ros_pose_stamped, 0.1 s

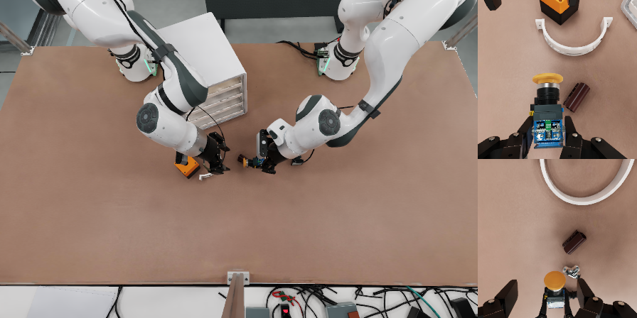R 566 -28 194, -1 45 -89, -100 -2 0, 72. L 554 95 134, -1 -44 -90, -100 2 0, 38. Camera 828 30 933, -34 -2 -94, 0 100 -2
right_pose: {position: {x: 0.5659, y: -0.0281, z: 0.1945}, orientation: {x: -0.696, y: 0.680, z: 0.166, w: 0.160}}
right_gripper: {position: 0.0715}
left_pose: {position: {x: 0.5542, y: 0.0951, z: 0.1340}, orientation: {x: 0.681, y: -0.696, z: 0.158, w: 0.164}}
left_gripper: {position: 0.0380}

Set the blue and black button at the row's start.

right_pose: {position: {x: 0.5714, y: -0.1140, z: 0.2326}, orientation: {x: -0.705, y: 0.689, z: 0.119, w: 0.116}}
right_gripper: {position: 0.0721}
left_pose: {position: {x: 0.5363, y: 0.1863, z: 0.1209}, orientation: {x: 0.650, y: -0.724, z: 0.153, w: 0.174}}
left_gripper: {position: 0.0000}
